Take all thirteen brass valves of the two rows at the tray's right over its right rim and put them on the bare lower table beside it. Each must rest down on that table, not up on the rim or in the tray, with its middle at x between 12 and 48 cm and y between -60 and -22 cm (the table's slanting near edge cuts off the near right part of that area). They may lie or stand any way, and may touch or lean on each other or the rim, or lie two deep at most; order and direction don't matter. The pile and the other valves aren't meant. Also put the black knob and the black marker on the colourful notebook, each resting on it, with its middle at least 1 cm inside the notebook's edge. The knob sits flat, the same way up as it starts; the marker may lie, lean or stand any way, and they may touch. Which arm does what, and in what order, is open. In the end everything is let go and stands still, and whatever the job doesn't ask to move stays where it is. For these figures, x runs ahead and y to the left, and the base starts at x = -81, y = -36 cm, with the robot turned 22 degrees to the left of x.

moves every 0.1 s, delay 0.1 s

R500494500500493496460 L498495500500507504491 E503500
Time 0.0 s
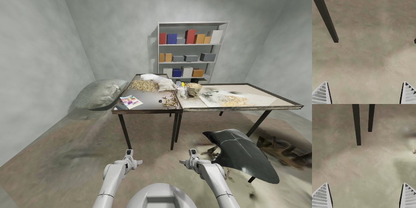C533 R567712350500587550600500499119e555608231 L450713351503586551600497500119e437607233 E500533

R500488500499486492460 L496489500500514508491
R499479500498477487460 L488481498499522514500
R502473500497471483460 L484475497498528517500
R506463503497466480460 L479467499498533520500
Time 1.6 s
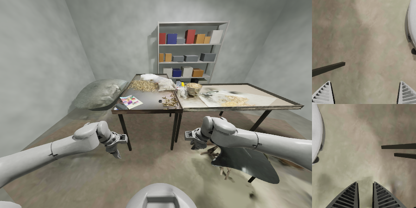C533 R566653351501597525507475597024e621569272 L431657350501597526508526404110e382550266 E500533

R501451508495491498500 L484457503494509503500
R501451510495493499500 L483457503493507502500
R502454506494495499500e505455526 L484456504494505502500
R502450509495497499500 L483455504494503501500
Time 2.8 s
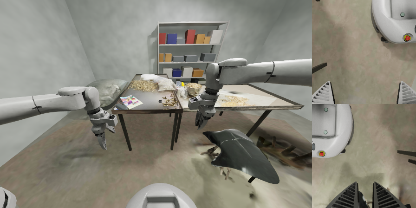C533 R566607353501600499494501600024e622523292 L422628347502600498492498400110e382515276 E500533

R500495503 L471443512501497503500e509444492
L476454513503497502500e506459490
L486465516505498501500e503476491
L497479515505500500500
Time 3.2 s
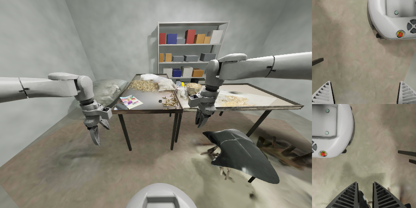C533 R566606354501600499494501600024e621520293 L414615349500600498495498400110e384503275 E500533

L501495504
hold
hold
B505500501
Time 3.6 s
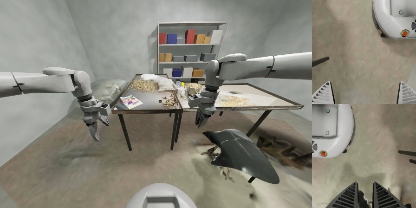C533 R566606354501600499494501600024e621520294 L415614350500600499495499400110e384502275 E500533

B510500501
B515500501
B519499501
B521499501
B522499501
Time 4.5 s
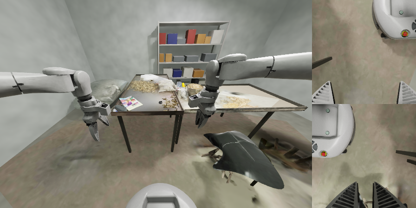C533 R563604353501600499494501600024e618517292 L412612350500600499494499400110e381499274 E500533

B522499501
B522499501
B522499502
B522499502
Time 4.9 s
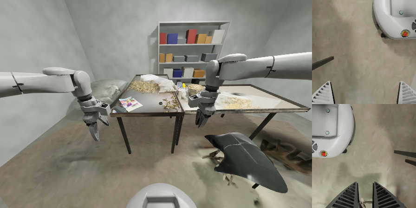C533 R567608353501600499493501600024e622521293 L415616348500600499496499400110e386503271 E500533

B522499501
B522499501
B522499501
B522499501
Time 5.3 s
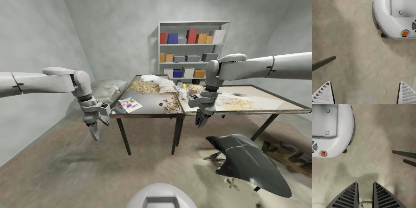C533 R571609351501600499493501600024e626522291 L419617345500600499496499400110e390504269 E500533

B522499501
B522499502
B521499502
B521499501
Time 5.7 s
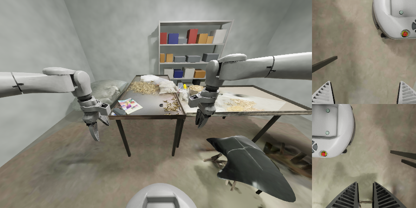C533 R564603351501600499493501600024e620517291 L413611345500600499496499400110e383499269 E500533

B521498501
B522498501
B522498501
B522498501
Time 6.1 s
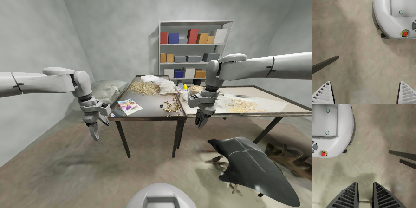C533 R564608354501600499491501600024e620522295 L413616346500600499497499400110e384504270 E500533

B522499502
B522499502
B522499501
B522499501
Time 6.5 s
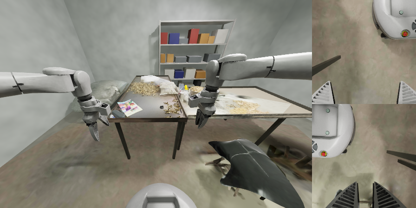C533 R565607353501600499493501600024e620521293 L413615347500600499495499400110e384503271 E500533

B522499501
B522499501
B522499502
B522499502
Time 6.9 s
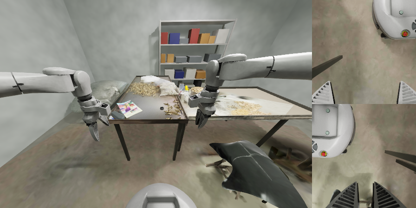C534 R562610348501600499493501600024e618523288 L411618344500600499495499400110e381505268 E500533

B522499502
B522499501
B522499501
B522499501
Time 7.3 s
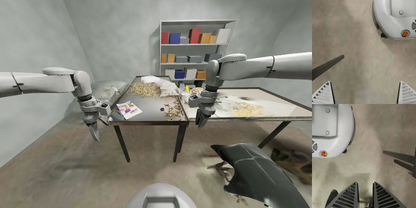C533 R564607353501600499493501600024e620521293 L413615348500600499495499400110e383503272 E500533

B522499501
B522499501
B522499501
B522499502
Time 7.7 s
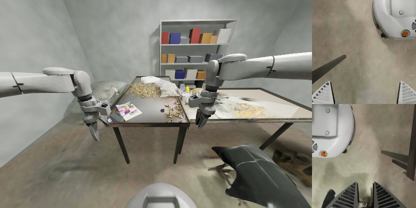C533 R563608353501600499493501600024e619522293 L412616348500600499495499400110e382504272 E500533

B522499502
B522499501
B522499501
B522499501
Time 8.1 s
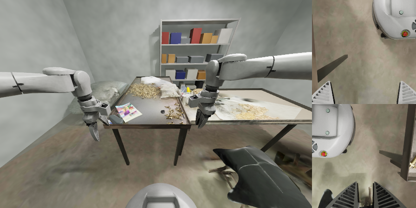C533 R564607353501600499492501600024e620521293 L413615346500600499496499400110e384503270 E500533

B522499501
B522499501
B522499502
B521499502
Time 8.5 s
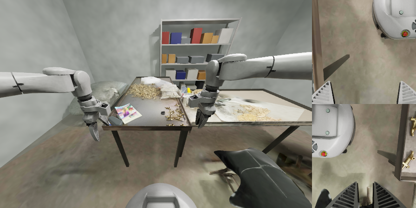C533 R566607353501600499493501600024e621521294 L414616348500600499496499400110e385503272 E500533

B521499502
B522499501
B522499501
B522499501
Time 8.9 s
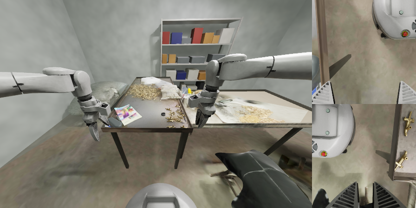C533 R566606353501600499493501600024e621519293 L414614349500600499495499400110e384501273 E500533

B522499501
B522499501
B522499501
B522499502
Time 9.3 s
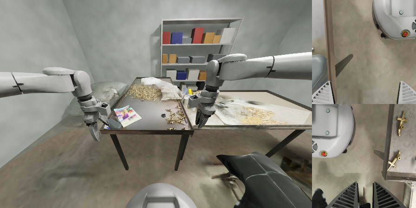C533 R564606355501600499493501600024e620520295 L413615349500600499496499400110e384502273 E500533

B522499502
B522499501
B522499501
B522499501
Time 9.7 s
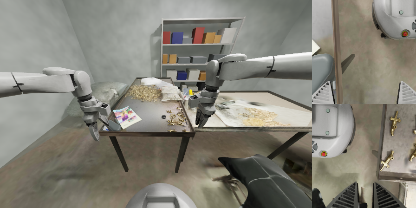C533 R566608353501600499494501600024e621522292 L415617349500600499495499400110e385504273 E500533

B522499501
B522500501
B522500502
B522500502
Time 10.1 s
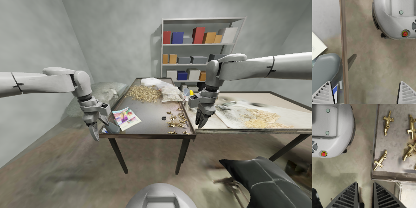C533 R565607351501600499493501600024e620521290 L413615346500600499495499400110e383503270 E500533

B522500501
B522500501
B522500501
B522500502
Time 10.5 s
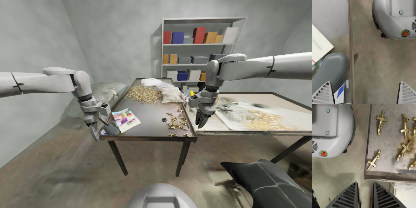C534 R568609352501600499494501600024e622523291 L416617348500600499494499400110e386505272 E500533

B522500502
B522500501
B522500501
B522500501
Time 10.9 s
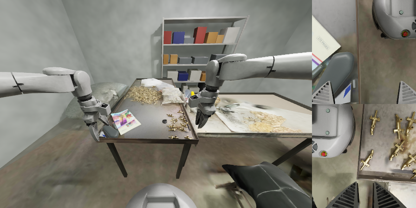C533 R567615352501600499493501600024e622528292 L416623347500600499496499400110e386510270 E500533

B522500501
B521500501
B521500502
B521501502
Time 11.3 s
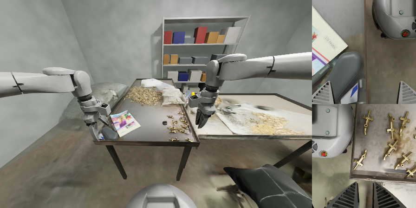C533 R566604350501600499492501600024e622518291 L415612344500600499496499400110e386500267 E500533

B522501502
B522501501
B522501501
B522501501
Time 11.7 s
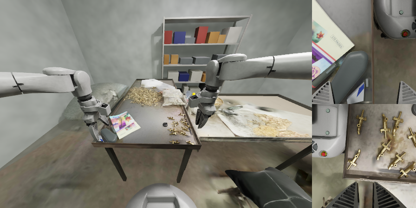C532 R567608356501600499492501600024e623521297 L416616350500600499496499400110e387503274 E500533

B522501501
B522501501
B522501501
B522501502
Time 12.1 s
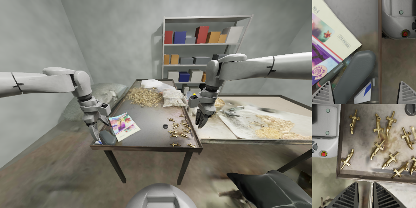C533 R567608357501600499492501600024e623522298 L416617351500600499496499400110e387504275 E500533

B522501502
B522501501
B522501501
B522501501
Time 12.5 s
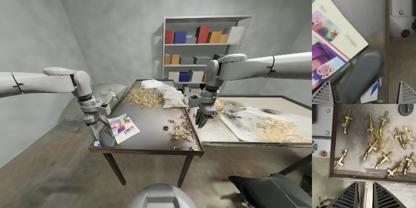C533 R565608351501600499494501600024e620522291 L414616347500600499495499400110e384504271 E500533

B522501501
B522501501
B522501502
B522501502
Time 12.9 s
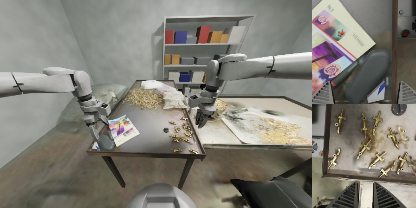C533 R566608355501600499494501600024e621522295 L414616351500600499495499400110e384504275 E500533

B522501501
B522501501
B522501501
B522501501
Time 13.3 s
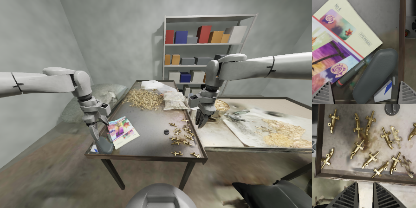C533 R565609352501600499492501600024e621523292 L414617347500600499496499400110e385505270 E500533

B517501501
B512501501
B507501501
hold
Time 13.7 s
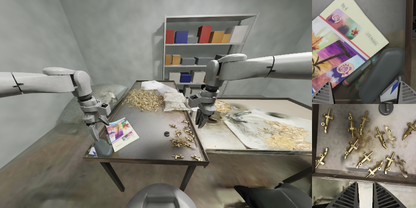C533 R564606352501600499494501600024e619519292 L413614348500600499495499400110e383501272 E500533

hold
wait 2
R500508498500498500500
R500517497501496500500
R501531494500494499500
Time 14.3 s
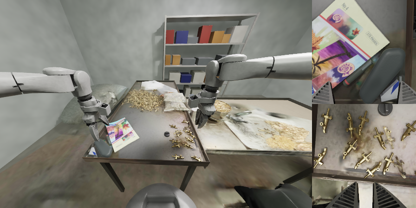C533 R564608352501600500491500600024e620520291 L413614348500600499495499400110e383501272 E500533

R501540492499493499500e502504497
R500539491499492500500e502502497
R498528496501492500500
R499520497501494500500
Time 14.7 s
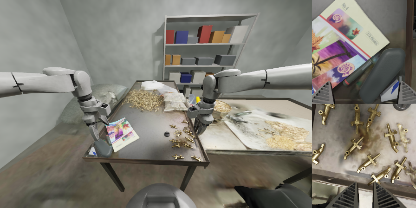C533 R564622350501600501481500598024e621522290 L413614348500600499495499400110e383501272 E500533

R500517495499495500500
R501510497e499497501
R501505499e499495501
R499498502
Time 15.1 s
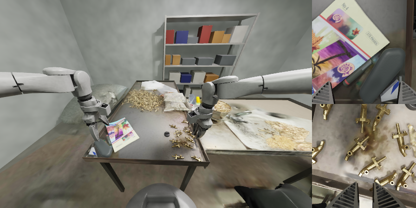C533 R564627348502600500477501597024e621523290 L413614348500600499495499400110e383501272 E500533

hold
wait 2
R493502498
R487504497
R486511497
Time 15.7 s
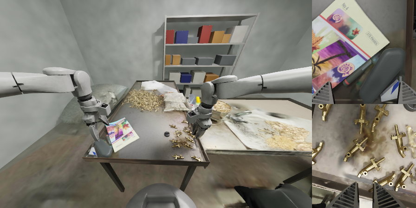C533 R563628348502600499477501597024e620523291 L413614348500600499495499400110e383501272 E500533

R488517498
R492517498
R495515499e496502505
R498509501e497499503
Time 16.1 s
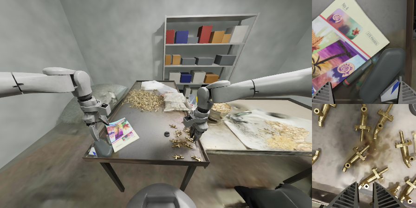C533 R559634348501600500477500597024e618524294 L413614348500600499495499400110e383501272 E500533

R501507499
R500503500500500500476
R501502498500500500476
R501502498499500500493
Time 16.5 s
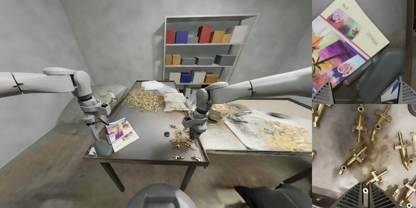C533 R559635348501600501476500597008e618524294 L413614348500600499495499400110e383501272 E500533

R501502498499500500493
R501502497499500500493
R501496496
R501489497
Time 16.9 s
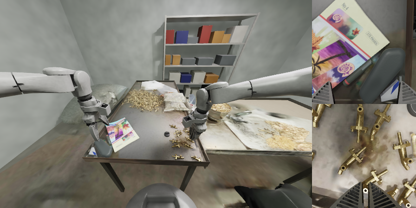C533 R559634348501600500476500597008e618523294 L413614348500600499495499400110e383501272 E500533

R502477498
R502470499
R503472501
R503477503
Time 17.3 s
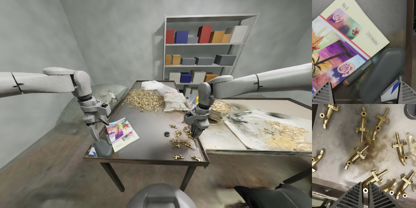C533 R560625347501600499477501597008e619520292 L413614348500600499495499400110e383501272 E500533

R502487502
R501495501e500492499
Re499493500
R500498502
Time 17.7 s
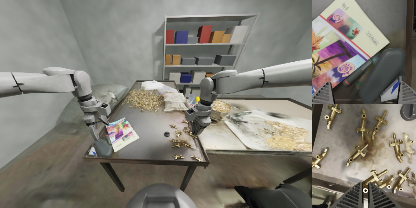C533 R560622347501600499476501597008e619518292 L413614348500600499495499400110e383501272 E500533

hold
hold
hold
R510492501500503500493
R519483502500505500493
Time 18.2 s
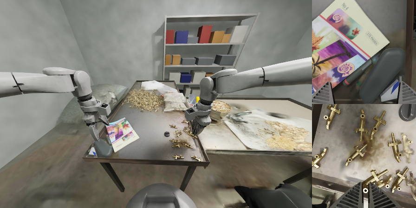C533 R561620348501600499477501597008e620517290 L413614348500600499495499400110e383501272 E500533

R535477503500507500493
R547476503501508500493
R545507502501510500493e515502473
R539538502501510500493e510510482
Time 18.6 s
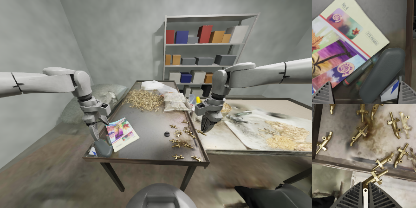C533 R578617348502600499489501599008e624518283 L413614348500600499495499400110e383501272 E500533

R525555501501509500493
R514566499500509500493
R508562493498508500493
R504550494498505500493
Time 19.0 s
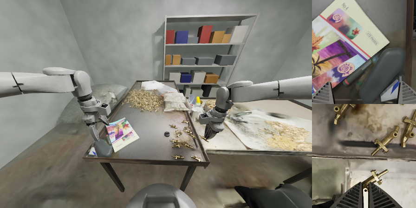C533 R586640348501600500501500600008e626524281 L413614348500600499495499400110e383501272 E500533

R500533499
R499523499
R497512501500500500514
R497507502501500500513
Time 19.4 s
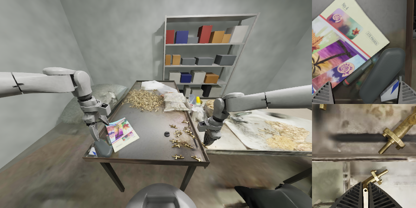C533 R586650347502600498503501600009e625528283 L413614348500600499495499400110e383501272 E500533

R498502503501500500511
R498500502
R498498502
R498498503
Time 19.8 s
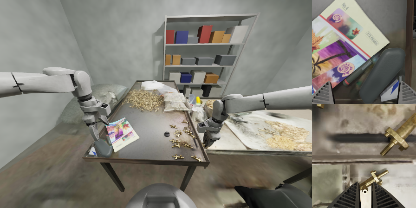C533 R586651347502600499503501600019e624529284 L413614348500600499495499400110e383501272 E500533

R498498503
R498498503
R498498503
R498498503
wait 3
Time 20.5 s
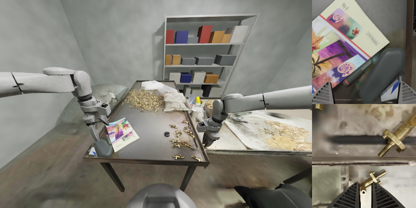C533 R586651348502600499503501600019e624528284 L413614348500600499495499400110e383501272 E500533

R500492500
R500485500
R498474504501500501505
R498467504501500500505
R495463508501493500500
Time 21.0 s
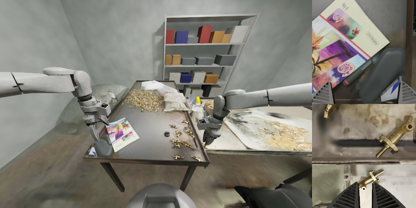C533 R584642348501600499503501600023e625525283 L413614348500600499495499400110e383501272 E500533

R491461510500486500500
R484467514500478500500
R480471519501472499500
R475481522500469499500
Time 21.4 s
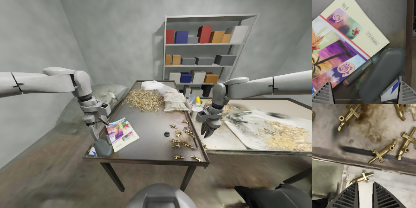C533 R578629353501600499475501597023e623519286 L413614348500600499495499400110e383501272 E500533

R470487528501469500500
R473498522500469500500
R478504516499469499500
R485506510499476499500e484494518
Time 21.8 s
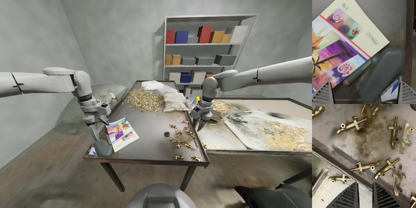C533 R567625363501600501436500577023e616516295 L413614348500600499495499400110e383501272 E500533

R490506506500482500500e487493512
R498504502500491499500
R502501500
R504502499
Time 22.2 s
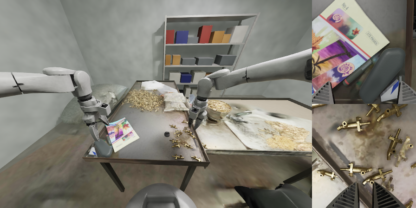C533 R563626365501600501425500566023e612515299 L413614348500600499495499400110e383501272 E500533

R505503498
R505503498
R505503498
R505503498
R505503498
R505503498
R502501499
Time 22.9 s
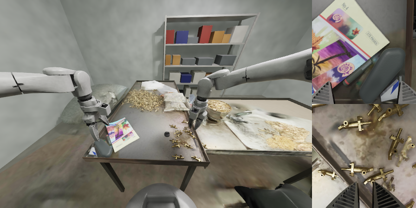C533 R564626365502600501425501567023e612515299 L413614348500600499495499400110e383501272 E500533

hold
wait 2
R497503495
R493505490
R492511489
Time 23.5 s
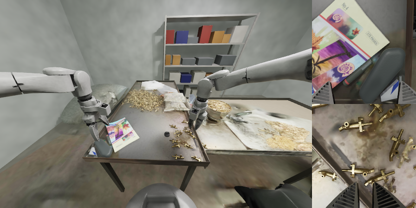C533 R563627363502600501425501566023e613515299 L413614348500600499495499400110e383501272 E500533

R494517492
R497519494
R499518495e496501504
R499513497e496498504
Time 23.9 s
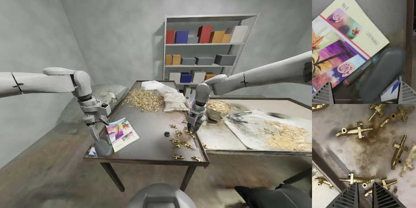C533 R562634360502600501425501566023e612516299 L413614348500600499495499400110e383501272 E500533

R499506499
R499502500499500501477
R500501499499500501477
R499501498499500500492
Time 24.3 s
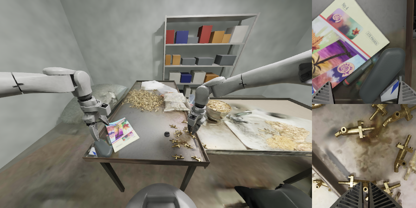C533 R562635361501600501425500566009e612515300 L413614348500600499495499400110e383501272 E500533

R499501498500500500492
R499501498500500500493
R499494498
R500487499
